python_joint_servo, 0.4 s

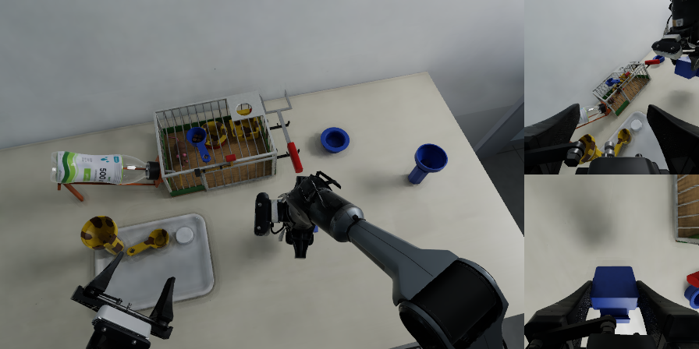R joints 24 104 -66 -7 49 -47, 338 -175 95, 19 -3 -98, 95 -25 19, 60. L joints -49 66 -13 -35 -42 55, 257 123 230, 88 -45 -16, -46 -70 -55, 94. Camera 68 -40 864, 46 -10 -88, -21 -98 0
right.servo_j([0.424, 1.821, -1.151, -0.122, 0.859, -0.814])
right.gripper.move(0.060)
left.servo_j([-0.856, 1.151, -0.222, -0.605, -0.732, 0.965])
left.gripper.move(0.094)

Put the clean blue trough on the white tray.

right.servo_j([0.472, 1.778, -1.205, -0.010, 0.878, -0.575])
right.gripper.move(0.045)
left.servo_j([-0.951, 1.250, -0.254, -0.654, -0.807, 1.044])
left.gripper.move(0.095)
